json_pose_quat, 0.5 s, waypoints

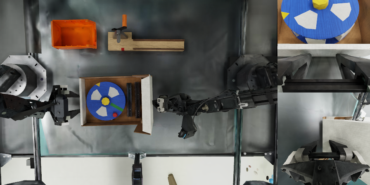R -85 -84 67, -1 67 -75, -4 75 67, 44. L -94 239 31, 1 -65 -76, -100 -2 1, 44. Camera -22 5 864, -3 -1 -100, 0 -100 1
{"right": {"position": [-0.085, -0.084, 0.067], "rotation": [0.004, -0.021, 0.934, 0.356], "gripper": 0.044}, "left": {"position": [-0.094, 0.239, 0.031], "rotation": [0.246, 0.672, -0.654, 0.246], "gripper": 0.044}}

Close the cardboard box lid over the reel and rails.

{"right": {"position": [-0.086, -0.048, 0.067], "rotation": [0.009, -0.008, 0.941, 0.338], "gripper": 0.045}, "left": {"rotation": [0.246, 0.671, -0.654, 0.246], "gripper": 0.045}}
